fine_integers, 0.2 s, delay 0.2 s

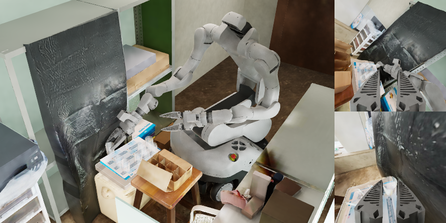R 723 -165 24, 80 1 -60, -3 -100 -5, 51. L 485 19 195, 72 -66 -22, -32 -60 73, 63. Camera 1290 1246 1272, -46 -68 -56, -83 56 0
72278,-16506,2353,-27770,721,-13918,5091,48535,1867,19546,19333,1032,10835,6251

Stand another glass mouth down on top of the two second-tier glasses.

69948,-15847,7132,-25235,3640,-14011,3810,50092,3100,21937,17416,2105,9910,6290
